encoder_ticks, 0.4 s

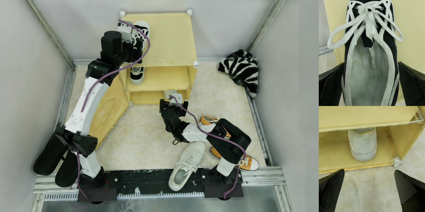R joints 49 100 43 38 55 16, 369 -86 118, 97 -13 -20, -14 -99 -1, 85. L joints -25 107 124 -36 -5 -1, 489 105 398, 90 -29 -31, -31 -95 -2, 81. Camera -113 4 996, 47 -1 -88, -3 -100 0
2601,3189,2536,2479,2676,2233,85,1766,3261,3461,1633,1989,2035,81

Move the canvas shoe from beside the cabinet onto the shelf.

2507,3012,2522,2305,2600,2220,86,1655,3153,3394,1671,1884,2005,40
